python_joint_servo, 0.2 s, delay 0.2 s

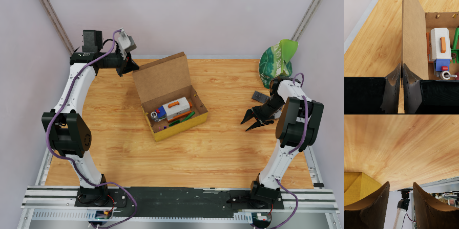R joints -15 115 83 -74 -19 49, 298 -297 64, -18 38 -91, -91 -41 1, 38. L joints -2 106 103 -42 52 43, 459 170 263, 41 -81 -43, -90 -42 -7, 2. Camera -162 10 956, 50 2 -87, 1 -100 -1
right.servo_j([-0.254, 2.000, 1.450, -1.294, -0.339, 0.855])
right.gripper.move(0.038)
left.servo_j([-0.040, 1.844, 1.803, -0.730, 0.909, 0.743])
left.gripper.move(0.002)

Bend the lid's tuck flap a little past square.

left.servo_j([-0.121, 1.585, 1.433, -0.405, 0.745, 0.847])
left.gripper.move(0.000)
